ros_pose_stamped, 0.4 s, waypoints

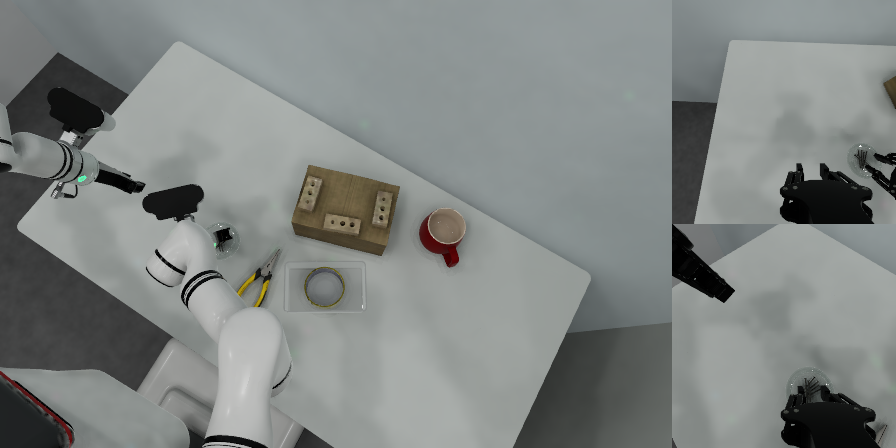R 351 119 59, 24 25 -94, 70 -71 -1, 28. L 354 285 158, 25 0 -97, 0 -100 0, 29. Camera 258 -222 986, 25 13 -96, 49 -87 1
right_pose: {position: {x: 0.3505, y: 0.1187, z: 0.0590}, orientation: {x: -0.910, y: -0.373, z: -0.164, w: 0.072}}
right_gripper: {position: 0.0278}
left_pose: {position: {x: 0.3544, y: 0.2847, z: 0.1581}, orientation: {x: -0.992, y: 0.003, z: -0.127, w: 0.001}}
left_gripper: {position: 0.0292}

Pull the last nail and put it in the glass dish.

right_pose: {position: {x: 0.3306, y: 0.0808, z: 0.1341}, orientation: {x: -0.910, y: -0.374, z: -0.168, w: 0.070}}
right_gripper: {position: 0.0285}
left_pose: {position: {x: 0.3543, y: 0.2846, z: 0.1580}, orientation: {x: -0.992, y: 0.002, z: -0.127, w: 0.000}}
left_gripper: {position: 0.0290}
